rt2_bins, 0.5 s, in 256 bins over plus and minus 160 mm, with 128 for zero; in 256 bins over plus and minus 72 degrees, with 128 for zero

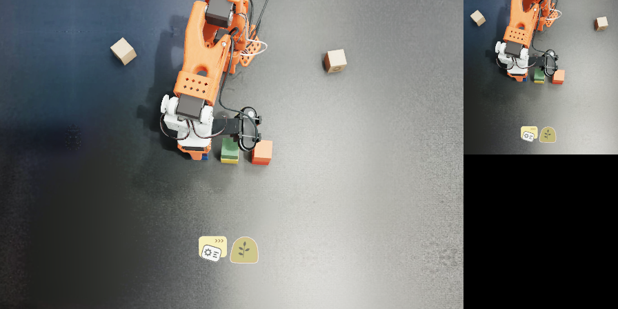R 197 -37 54, 1 0 -100, -100 0 -1, 27. Camera 353 28 705, -22 -2 -98, -8 100 0

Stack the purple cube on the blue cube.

0 128 128 127 128 128 127 217
